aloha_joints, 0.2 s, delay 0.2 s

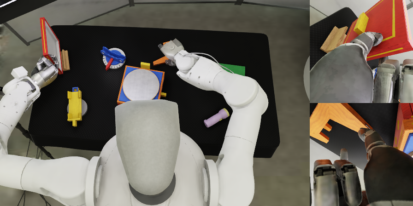R joints 96 -18 -43 68 -86 -17 -15, 604 -45 82, 32 9 -94, -88 -34 -33, 42, tips -46 -71 200, -43 -122 201, -22 -79 98, -2 -81 91, 17 -86 81. L joints 76 -82 -12 80 143 -29 -34, 526 474 199, 97 23 -9, 23 -97 2, 3, tips -37 91 189, -38 100 189, -24 80 97, -4 80 92, 15 86 82. Camera -12 -11 1218, 31 1 -95, 3 -100 0
[1.329, -1.425, -0.205, 1.397, 2.499, -0.498, -0.592, 0.03, -0.037, 0.091, 0.189, -0.038, 0.100, 0.189, -0.024, 0.080, 0.097, -0.004, 0.080, 0.092, 0.015, 0.086, 0.082, 1.671, -0.323, -0.750, 1.181, -1.498, -0.301, -0.260, 0.44, -0.046, -0.071, 0.200, -0.043, -0.122, 0.201, -0.022, -0.079, 0.098, -0.002, -0.081, 0.091, 0.017, -0.086, 0.081]

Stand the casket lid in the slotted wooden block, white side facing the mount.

[1.082, -1.361, -0.010, 1.302, 2.445, -0.490, -0.690, 0.00, -0.037, 0.090, 0.189, -0.038, 0.100, 0.189, -0.024, 0.080, 0.097, -0.004, 0.080, 0.092, 0.015, 0.086, 0.082, 1.671, -0.322, -0.750, 1.181, -1.499, -0.300, -0.262, 0.47, -0.045, -0.072, 0.200, -0.043, -0.122, 0.201, -0.022, -0.079, 0.098, -0.002, -0.081, 0.091, 0.017, -0.086, 0.081]
